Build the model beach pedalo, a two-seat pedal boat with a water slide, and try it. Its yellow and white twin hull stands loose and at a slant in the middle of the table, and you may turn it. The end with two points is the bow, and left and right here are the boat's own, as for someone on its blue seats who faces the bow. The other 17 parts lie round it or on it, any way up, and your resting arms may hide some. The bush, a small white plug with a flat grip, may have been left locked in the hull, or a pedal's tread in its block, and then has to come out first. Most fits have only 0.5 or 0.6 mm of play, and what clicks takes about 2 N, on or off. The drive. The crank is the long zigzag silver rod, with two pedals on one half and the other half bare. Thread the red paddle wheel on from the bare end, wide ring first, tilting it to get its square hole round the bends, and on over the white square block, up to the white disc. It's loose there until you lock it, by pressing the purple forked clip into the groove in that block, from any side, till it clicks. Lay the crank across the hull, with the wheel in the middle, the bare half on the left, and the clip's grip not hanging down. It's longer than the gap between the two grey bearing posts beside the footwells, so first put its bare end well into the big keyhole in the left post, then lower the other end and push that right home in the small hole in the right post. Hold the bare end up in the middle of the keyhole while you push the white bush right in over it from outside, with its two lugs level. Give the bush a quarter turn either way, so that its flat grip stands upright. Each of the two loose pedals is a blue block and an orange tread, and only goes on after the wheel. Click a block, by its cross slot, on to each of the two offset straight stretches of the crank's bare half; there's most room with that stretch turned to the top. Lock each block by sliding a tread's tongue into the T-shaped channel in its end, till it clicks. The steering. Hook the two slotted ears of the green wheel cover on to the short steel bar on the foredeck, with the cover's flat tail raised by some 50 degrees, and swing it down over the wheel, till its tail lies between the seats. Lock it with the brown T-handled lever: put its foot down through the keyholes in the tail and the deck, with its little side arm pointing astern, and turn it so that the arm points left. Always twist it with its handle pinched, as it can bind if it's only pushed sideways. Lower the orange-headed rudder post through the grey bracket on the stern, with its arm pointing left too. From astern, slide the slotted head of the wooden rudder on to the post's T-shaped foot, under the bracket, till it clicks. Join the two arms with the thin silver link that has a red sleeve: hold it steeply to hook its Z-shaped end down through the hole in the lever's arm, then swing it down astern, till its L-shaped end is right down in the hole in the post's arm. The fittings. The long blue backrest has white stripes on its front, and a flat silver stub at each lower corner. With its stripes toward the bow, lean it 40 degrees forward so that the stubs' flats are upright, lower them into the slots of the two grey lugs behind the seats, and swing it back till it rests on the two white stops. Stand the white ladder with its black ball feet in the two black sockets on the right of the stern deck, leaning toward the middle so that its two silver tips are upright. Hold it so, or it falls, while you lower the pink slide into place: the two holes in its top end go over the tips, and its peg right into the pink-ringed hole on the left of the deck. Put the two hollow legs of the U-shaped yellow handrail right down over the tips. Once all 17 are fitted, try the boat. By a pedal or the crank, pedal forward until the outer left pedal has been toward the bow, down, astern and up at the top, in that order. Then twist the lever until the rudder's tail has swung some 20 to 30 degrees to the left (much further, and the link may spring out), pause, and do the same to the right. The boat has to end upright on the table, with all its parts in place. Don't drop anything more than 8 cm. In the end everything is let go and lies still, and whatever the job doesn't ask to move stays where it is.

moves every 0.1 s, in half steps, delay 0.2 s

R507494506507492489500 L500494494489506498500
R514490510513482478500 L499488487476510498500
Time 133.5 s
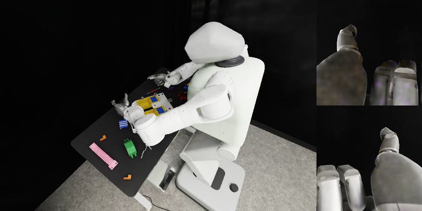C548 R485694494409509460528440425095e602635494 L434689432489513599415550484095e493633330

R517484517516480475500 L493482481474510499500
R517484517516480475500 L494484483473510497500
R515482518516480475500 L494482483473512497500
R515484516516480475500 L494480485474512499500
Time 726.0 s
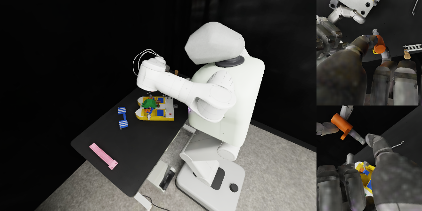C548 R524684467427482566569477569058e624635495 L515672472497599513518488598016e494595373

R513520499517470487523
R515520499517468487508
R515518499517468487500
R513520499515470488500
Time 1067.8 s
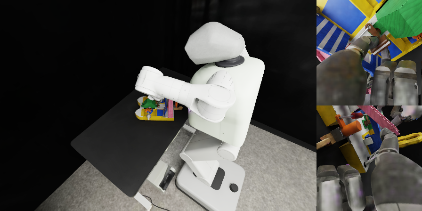C548 R546715453415524453495407463093e631629496 L503711445474597502506500600012e493601371

L500500500500520500492
L500500500500520500492
L500500500500520500492
L500500500500520500492
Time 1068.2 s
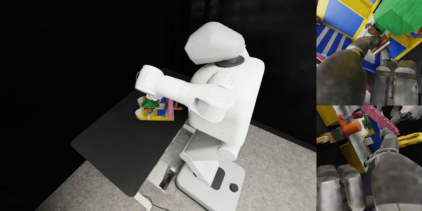C548 R546715453415524453495407463093e631629496 L503711445475597506521499598012e493601371

L498500501500520500492
L500498500500520500492e497508493
L500498500500520500492e495508493
L500500500500520500492
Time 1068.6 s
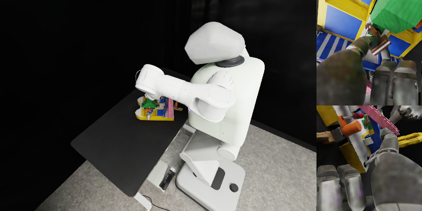C548 R546715453415524453495407463093e631629496 L503711445476596510537500593012e493601372

L500500500500520500492
L500500500500520500492
L500500500500512500492
hold
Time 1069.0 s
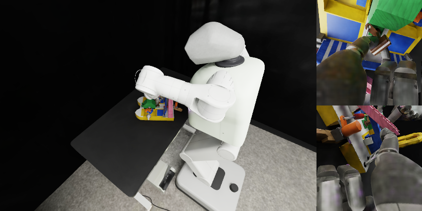C548 R546715453415524453495407463093e631629496 L503711445478597513551500586012e493602372

hold
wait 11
L500500500500492500492
L500500500500482500492
L500500500500478500492
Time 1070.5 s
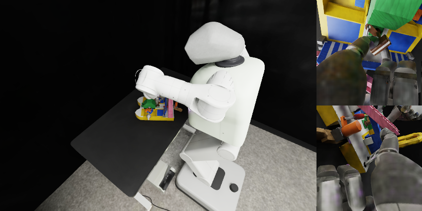C548 R546715453415524453495407463093e631629496 L503711445477597513550500586012e493602372

L498500501500478500492
L498500501500478500492
L500500500500480500492
L500500500500480500492
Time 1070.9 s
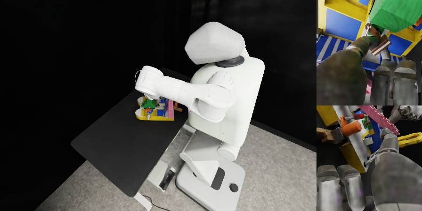C548 R546715453415524453495407463093e631629496 L503711445476597510537500593012e493602371

L500500500500478500492
L500500500500478500492
L500500500500478500492
L499500498500480500492e496510489
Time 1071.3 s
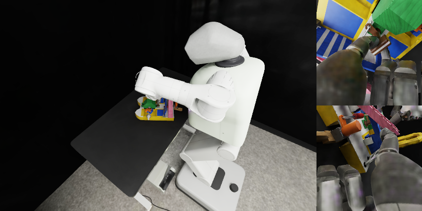C548 R546715453415524453495407463093e631629496 L503711445474597506521500598012e492602370

L499500498500480500492e496510489
L500500500500478500492
L500500500500478500492
L500500500500478500492
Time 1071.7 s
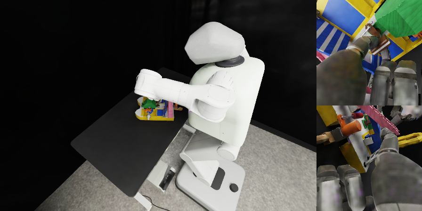C548 R546715453415524453495407463093e631629496 L503711445474596502505500600012e492604368

L500500500500480500492
L500500500500480500492
L500500500500478500492
L500500500500478500492
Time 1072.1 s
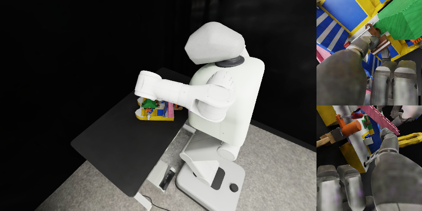C548 R546715453415524453495407463093e631629496 L503711445474596498491499600012e491605368

L499500498500480500492
L499500498500480500492
L500500500500478500492
L500500500500478500492
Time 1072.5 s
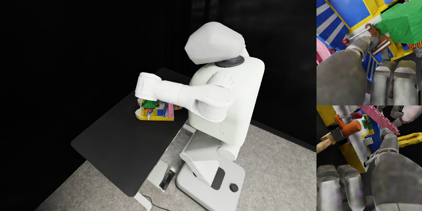C548 R546715453415524453495407463093e631629496 L503711445475597494474499597012e491607368

L500500500500480500492
L500500500498480501492
L500500500498480501492
L500500500500488500492
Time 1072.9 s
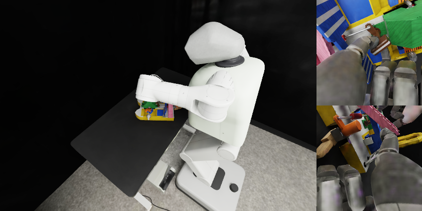C548 R546715453415524453495407463093e631629496 L503711445476597491461499592012e492609368

hold
hold
hold
hold
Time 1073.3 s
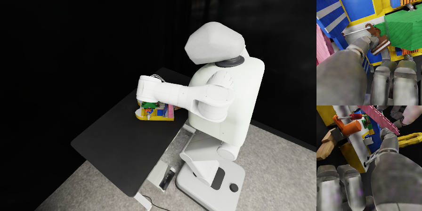C548 R546715453415524453495407463093e631629496 L503711445476597489455499589012e492610369

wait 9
L500500500500508500492
L499500498500516500492
L499500498500520500492
L500500500500520500492
L500500500500520500492
L500500500500520500492
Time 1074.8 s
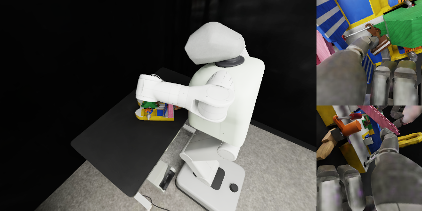C548 R546715453415524453495407463093e631629496 L503711445475597492467499594012e492608368

L500500500500520500492
L499500498500520500492
L499500498500520500492
L500500500500518500492
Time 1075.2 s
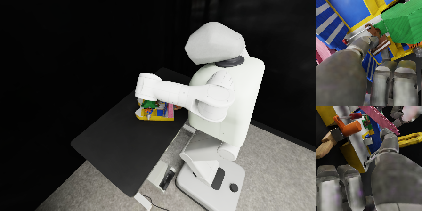C548 R546715453415524453495407463093e631629496 L503711445474597495479499598012e491607368

L500500500500518500492
L500500500500520500492
L500500500500520500492
L500500500500520500492
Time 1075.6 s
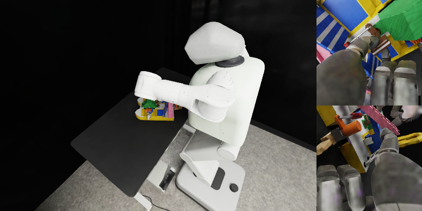C548 R546715453415524453495407463093e631629496 L503711445474597499493499600012e491605368

L500500500500512500492
hold
hold
hold
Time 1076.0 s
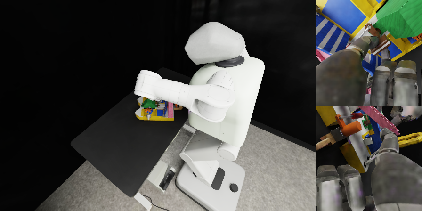C548 R546715453415524453495407463093e631629496 L503711445474597502504499600012e491604368

L500500500498500501519
L500500500500500500519
L500500500500500500513
hold
hold
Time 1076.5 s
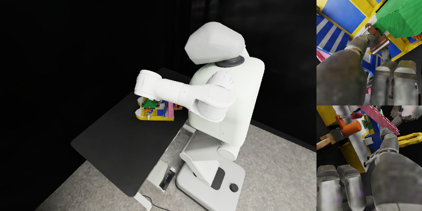C548 R546715453415524453495407463093e631629496 L503711445474597502504499600025e491604368

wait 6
L502488499
L504476499
L503480501
L503480501
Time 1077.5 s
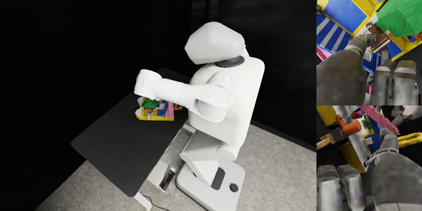C548 R546715453415524453495407463093e631629496 L503708445474597501504500600025e491602368

L504474499
L502478499
L503480501
L504476500
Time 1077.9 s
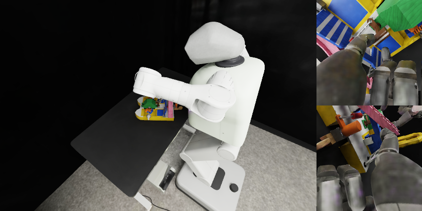C548 R546715453415524453495407463093e631629496 L504704445474597502504499600025e491599366

L503480501
L500490500
hold
hold
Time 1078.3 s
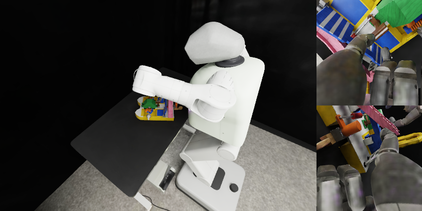C548 R546715453415524453495407463093e631629496 L505701445474597502504499600025e491597366

hold
R506494504 L502488499500500500540
R511488507 L504476500500500500540
R514486508 L503472501500500500525
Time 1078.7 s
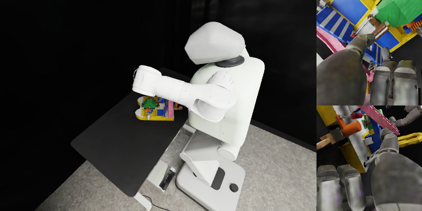C548 R546715453415524453495407463093e632628496 L505700445474597501504500600044e491596365

R514484508 L502472499500500500507
R514484510 L504472499
R514486510 L504472500
R514488508 L503476501
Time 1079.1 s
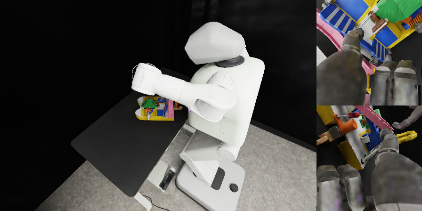C548 R549712455415524453495407463093e635625496 L506694445474597501504500600067e491592364

R511484507 L502476499
R508482505 L504474499
R509480507 L503470501
R511480507 L503470501
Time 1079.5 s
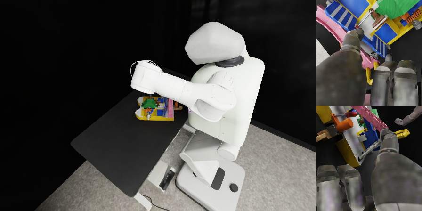C548 R551708456415524453494407463093e639621496 L506688445474597501504500600067e491589362

R511480507 L502472499
R511480507 L502472499
R508482505 L502476499
R503492503 L502488499
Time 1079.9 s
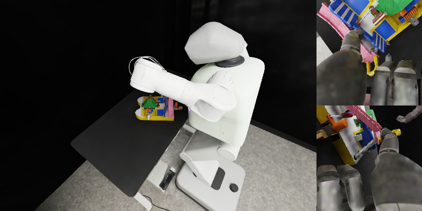C548 R554704457415524453495407463093e642618496 L507682445474597501504500600068e491586360

hold
hold
hold
hold
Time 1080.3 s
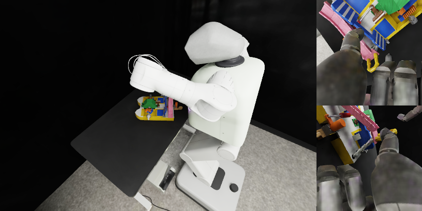C548 R554703458415524453494407463093e644616495 L507681445474597501504500600068e491584359

hold
hold
hold
hold
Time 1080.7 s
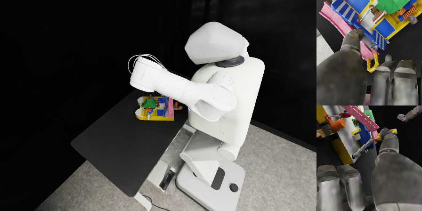C548 R554703458415524453495407463093e644616495 L507681445474597501504500600068e491584359

hold
hold
hold
hold
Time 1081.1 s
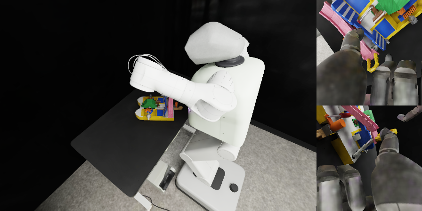C548 R554703458415524453495407463093e644616495 L507681445474597501504500600068e491584359

hold
hold
hold
hold
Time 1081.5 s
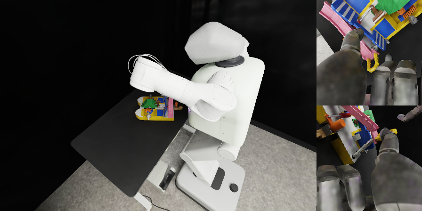C548 R554703458415524453495407463093e644616495 L507681445474597501504500600068e491584359

done
